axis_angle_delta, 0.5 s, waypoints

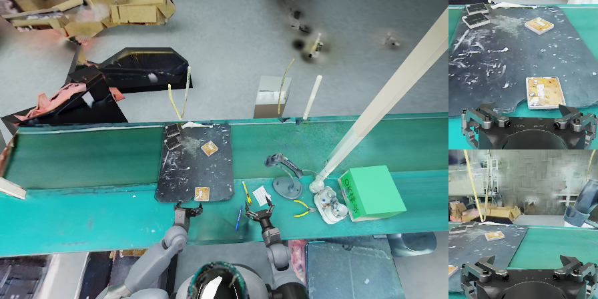R 425 -194 147, 95 18 -24, 18 -98 -3, 103. L 453 139 77, 71 -13 -69, -18 -98 0, 103. Camera 67 -23 1329, 48 -3 -88, -8 -100 -1

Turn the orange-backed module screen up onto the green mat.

left position: 0.6 -5.2 -1.0; rotation: -0.02 0.40 0.91 2.4
